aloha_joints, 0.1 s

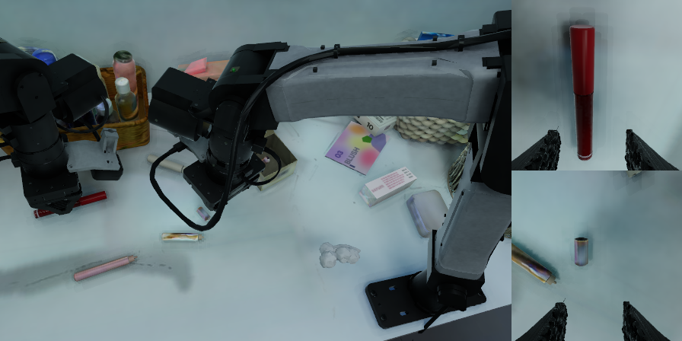R joints 58 109 84 -61 2 28, 199 -84 77, 7 5 -100, 50 -87 -1, 38. L joints -44 114 84 -64 -1 34, 256 158 44, -3 6 -100, -98 -20 2, 44. Camera -86 -8 574, 53 -24 -81, -23 -96 13
[-0.772, 1.987, 1.462, -1.108, -0.021, 0.592, 0.47, 1.019, 1.897, 1.475, -1.057, 0.036, 0.491, 0.41]

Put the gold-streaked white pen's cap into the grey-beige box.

[-0.762, 1.954, 1.445, -1.090, -0.030, 0.603, 0.48, 1.051, 1.948, 1.477, -1.053, 0.058, 0.538, 0.41]
